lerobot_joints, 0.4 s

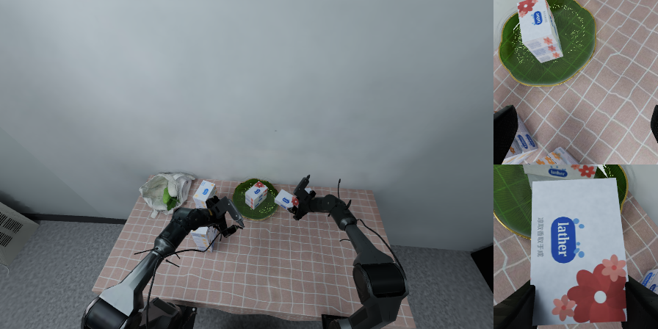R joints 7 99 -72 35 40 -72, 419 -151 165, 42 42 -81, 82 -56 13, 54. L joints -19 76 -63 -23 46 47, 304 117 249, 45 -42 -78, -80 -58 -15, 99. Camera -43 29 962, 65 4 -76, 7 -100 1
{"right_j1.pos": 7.2, "right_j2.pos": 99.5, "right_j3.pos": -72.0, "right_j4.pos": 34.7, "right_j5.pos": 39.9, "right_j6.pos": -71.7, "right_grip.pos": 54, "left_j1.pos": -19.4, "left_j2.pos": 76.4, "left_j3.pos": -62.6, "left_j4.pos": -23.3, "left_j5.pos": 45.5, "left_j6.pos": 46.6, "left_grip.pos": 99}

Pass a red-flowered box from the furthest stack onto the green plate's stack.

{"right_j1.pos": 12.5, "right_j2.pos": 96.7, "right_j3.pos": -71.5, "right_j4.pos": 36.5, "right_j5.pos": 44.4, "right_j6.pos": -81.2, "right_grip.pos": 14, "left_j1.pos": -19.8, "left_j2.pos": 88.0, "left_j3.pos": -75.3, "left_j4.pos": -31.9, "left_j5.pos": 53.4, "left_j6.pos": 68.8, "left_grip.pos": 100}
